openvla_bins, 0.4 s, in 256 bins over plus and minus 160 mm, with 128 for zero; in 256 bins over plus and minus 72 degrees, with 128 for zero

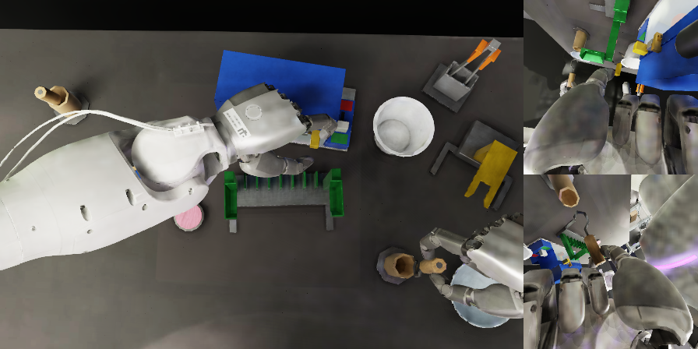R 225 121 651, -56 20 81, 20 97 -10, 16, tips -49 -75 197, -47 -98 196, -29 -70 100, -9 -76 95, 8 -85 85. L 75 -39 705, 58 18 80, 49 -85 -17, 29, tips -46 78 194, -44 115 194, -23 78 97, -4 79 91, 17 85 83. Camera 866, -1 -16 -99

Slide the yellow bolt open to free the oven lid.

128 128 128 128 128 128 0 128 128 128 128 128 128 128 128 128 128 128 128 128 128 128 132 135 157 164 101 156 79 128 128 128 128 128 128 128 128 128 128 128 128 128 128 128
